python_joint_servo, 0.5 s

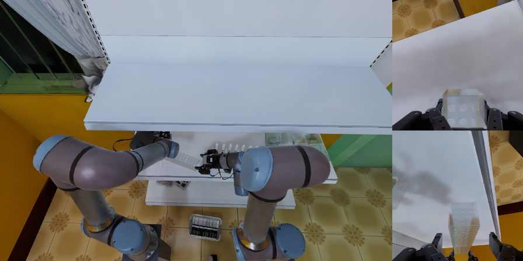R joints 94 -71 146 -191 -45 -53, 391 46 638, 27 73 -63, -93 36 2, 76. L joints 71 -76 124 -137 -83 93, 492 309 596, 2 11 -99, 93 -36 -2, 58. Camera -109 29 1656, 57 3 -82, 2 -100 -2
right.servo_j([1.645, -1.235, 2.544, -3.339, -0.789, -0.918])
right.gripper.move(0.076)
left.servo_j([1.243, -1.324, 2.160, -2.397, -1.454, 1.626])
left.gripper.move(0.058)

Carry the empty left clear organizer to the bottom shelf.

right.servo_j([1.695, -1.060, 2.500, -3.513, -0.813, -0.857])
left.servo_j([1.242, -1.324, 2.160, -2.397, -1.454, 1.624])
left.gripper.move(0.018)
